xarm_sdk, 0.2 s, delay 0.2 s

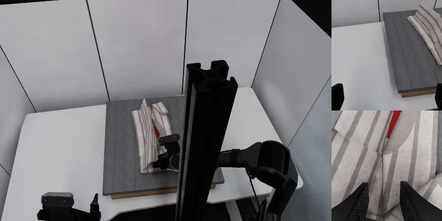R 285 -18 145, 60 21 -77, 20 -97 -11, 33. L 111 269 285, 87 -16 -46, -19 -98 -2, 99. Camera -258 74 1049, 65 -11 -75, -17 -99 0
right.set_servo_cartesian([284.8, -18.4, 145.3, -171.5, -38.9, 6.1])
right.set_gripper_position(279)
left.set_servo_cartesian([111.3, 269.4, 285.5, -177.4, -62.3, -13.5])
left.set_gripper_position(850)

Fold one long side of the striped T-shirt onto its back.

right.set_servo_cartesian([295.3, -16.1, 130.3, -170.9, -38.9, 6.1])
right.set_gripper_position(235)
